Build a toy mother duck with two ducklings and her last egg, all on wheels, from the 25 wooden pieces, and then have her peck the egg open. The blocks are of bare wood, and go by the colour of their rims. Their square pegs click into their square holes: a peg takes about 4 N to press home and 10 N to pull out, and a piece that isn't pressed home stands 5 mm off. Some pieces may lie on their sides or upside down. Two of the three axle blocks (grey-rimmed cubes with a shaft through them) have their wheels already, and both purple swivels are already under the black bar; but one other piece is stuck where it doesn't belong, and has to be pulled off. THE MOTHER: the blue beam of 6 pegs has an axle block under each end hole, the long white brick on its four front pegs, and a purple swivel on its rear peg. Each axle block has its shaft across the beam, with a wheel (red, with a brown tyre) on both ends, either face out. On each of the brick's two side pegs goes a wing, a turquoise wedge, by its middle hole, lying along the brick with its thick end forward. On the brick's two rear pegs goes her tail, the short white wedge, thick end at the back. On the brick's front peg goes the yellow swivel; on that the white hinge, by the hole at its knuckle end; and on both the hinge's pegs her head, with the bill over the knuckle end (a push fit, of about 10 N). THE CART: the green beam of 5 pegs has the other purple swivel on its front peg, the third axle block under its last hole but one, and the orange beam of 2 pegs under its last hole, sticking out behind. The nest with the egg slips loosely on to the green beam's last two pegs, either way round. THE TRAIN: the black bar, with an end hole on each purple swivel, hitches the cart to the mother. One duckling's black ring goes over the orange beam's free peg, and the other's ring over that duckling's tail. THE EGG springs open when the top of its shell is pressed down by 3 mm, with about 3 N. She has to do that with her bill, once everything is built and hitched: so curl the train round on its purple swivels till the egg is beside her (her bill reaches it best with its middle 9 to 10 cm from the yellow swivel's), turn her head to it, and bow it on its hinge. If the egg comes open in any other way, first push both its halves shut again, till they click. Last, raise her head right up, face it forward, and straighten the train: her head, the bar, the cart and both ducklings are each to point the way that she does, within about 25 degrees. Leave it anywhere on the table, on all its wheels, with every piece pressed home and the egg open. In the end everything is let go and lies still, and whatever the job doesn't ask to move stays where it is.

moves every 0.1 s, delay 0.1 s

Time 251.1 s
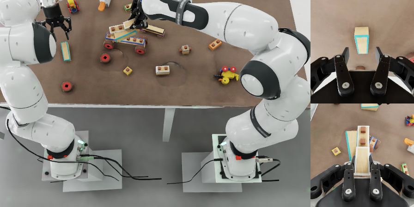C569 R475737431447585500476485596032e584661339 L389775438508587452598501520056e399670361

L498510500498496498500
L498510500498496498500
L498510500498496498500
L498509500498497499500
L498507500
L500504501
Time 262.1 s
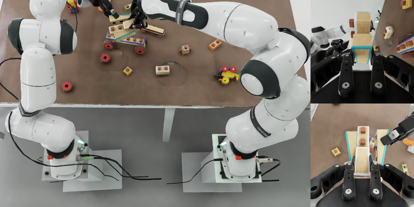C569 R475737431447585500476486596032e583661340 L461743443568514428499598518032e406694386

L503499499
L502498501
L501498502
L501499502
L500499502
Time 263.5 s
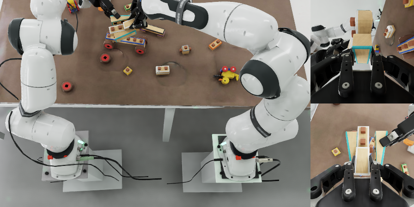C569 R475737431447585500476486596032e583661340 L462742442569513429500598518032e407693385

L501503498
L501503498
L500503498
L499503499
L498501499
L497500500
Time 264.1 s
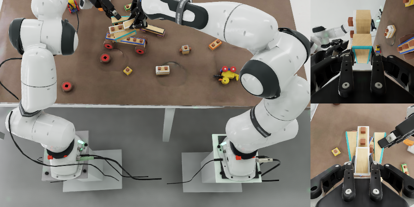C569 R475737431447585500476486596032e583661340 L463743442568512428502598518032e407694386

L497498501
L498498501
L499499501
hold
hold
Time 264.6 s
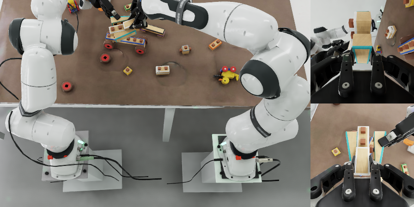C569 R475737431447585500476486596032e583661340 L462743442568511427503598517032e406694386

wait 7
L499500500500499501490
L499501500
hold
L500501499
hold
hold
L500501498
L500501498
L500501498
L500501498
L501500497
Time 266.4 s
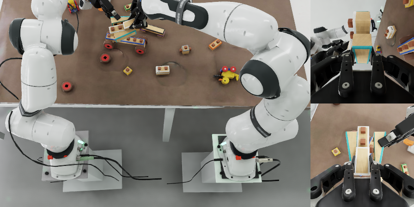C569 R475737431447585500476486596032e583661340 L462743442568511427502599517032e406695386

L501499497
L501499497
L501498496
L502499496
L502499495
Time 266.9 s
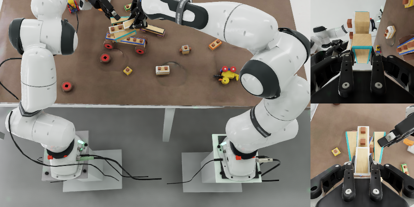C569 R475737431447585500476486596032e583661340 L462744442568511428502599517032e406694386

L502500495
L502500494
R500499503501500501490 L502501493
R500498506 L502501492
R500496508502501501490 L502502491501502500490
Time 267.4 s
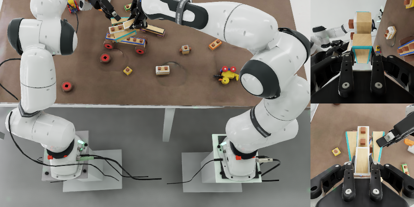C569 R475737431447585499476486596032e583661340 L463743440569511428501599517032e407692385

R499495510503502502490 L501502490
R499494512503502502490 L501502489500503499490
R499493515504502502490 L502502487500503499490
R499492517504503503490 L502503486500504499490
R499491520505503503490 L503503484500504499490
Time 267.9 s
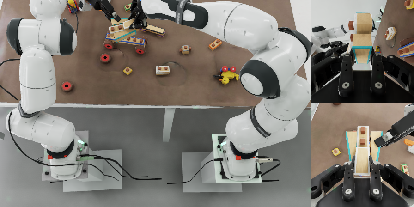C569 R474737431447585499476486596032e583661340 L463743439569512428500599516032e407691384

R499491520505503503490 L503503484500505499490
R499490520505503503490 L503503484500505499490
R500490520505503503490 L504503485500505499490
R500490521505503503490 L504503485500505498490
R500490521505503503490 L504503485500505498490
R500490521505503503490 L504503485500505498490
R500490521505503503490 L504503485500505498490
R500490520505503503490 L504503485500505498490
R499489523505504503490 L504502483499505499490
R499488525505504504490 L504502482499505499490
R499488527506504504490 L504502480498505499490
R499487529506505504490 L504502479498506499490
R499486531507505504490 L505502478497506500490
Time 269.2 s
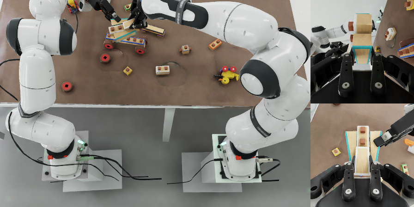C569 R474737431447585499476486596032e583661340 L463743439569512428500599516032e407691383

R499485532507505505490 L505502478497506500490
R498485531507505505490 L504501479498506499490
R498485531507505505490 L504501480498506499490
R498485531507505505490 L505501480498506499490
R498485531507505505490 L505501481498506499490
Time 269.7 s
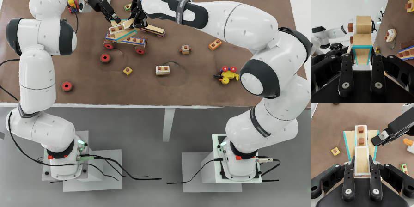C569 R475737432447585500476485596032e583662340 L463744438568511428500599515032e407690383

R498485530507505505490 L505501481498506499490
R498485530507505505490 L505501481498506499490
R498485530507505505490 L505501481498506499490
R498485530507505505490 L505501481498506499490
R498487526506504504490 L504501484499505500490
R498489521505504503490 L503501487499504500490
R499492517504503503490 L503501490499503500490
R499494512503502502490 L502501492
R499496509502502501490 L501501495500502500490
R500497506502501501490 L501501496
R500498504501501501490 L501501498500501500490
R500500501500500500490 L500501500500500501490
R500501498 L500501501
R501502495499499499490 L499501503501499501490
R501502495 L499501504
R501502495 L499501504
R501502495 L499501504
R501502495 L499501503
R501502495 L499501504
R501502495 L499501504
R501502495 L499501504
R501502495 L499501504
R501502495 L499501504
R501502495 L499501504
R500501498500500500490 L500501502
R500500500 L500501500500500501490
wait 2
L500501500500500500524
L500501500500500500524
L500501500500500500524
R499499502 L500500499500500500516
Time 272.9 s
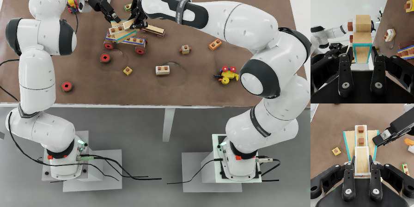C569 R475738431447585498475486596032e583662340 L463744438569513428498599516047e407690383

R499498504 L501499498
R499498504 L501499497
R499498504 L501499497
R499498504 L501499497
R499498504 L501499498
R499499503
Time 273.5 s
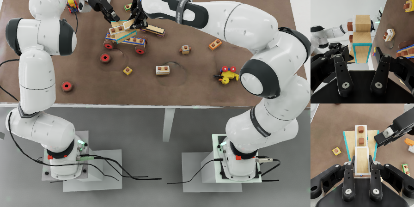C569 R475737431447585499475486596032e583662340 L463744438569513428498599516056e407690382

hold
hold
L497499502
L494499505
L486497513
L479496521
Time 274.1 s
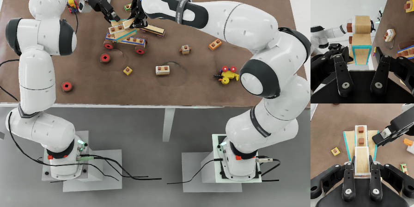C569 R475737432447585500476485596032e583662340 L463744438569513429498599516056e407690383

L470495529
L464495535500502500500
L463500531503503503500
L465504525505503505500
R498503501500502500490 L468507511509503510500
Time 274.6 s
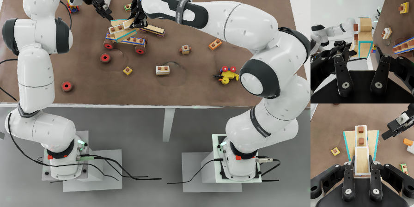C569 R475737432447585500476485596032e583662341 L453741445570516431496598519056e402692385

R497505502499504500490 L469508498513503514500
R492511505497509501490 L470506489517503516500
R489517508496513501490 L472504485520502517500
R485524511494518501490 L475501480521501517500
R483529512493522501490 L476501476521501516500
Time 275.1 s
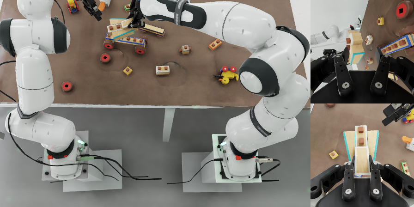C569 R472739434446584503485488598032e583662343 L440744445562541433477591535056e402687380

R482531513492523502490 L476502474520500515500
R482532513493524502490 L476503473520500515500
R488523509495517501490 L484503479514500509500
R492521507496513501490 L485503480514501508500
R494518505497510501490 L486505484513501508500
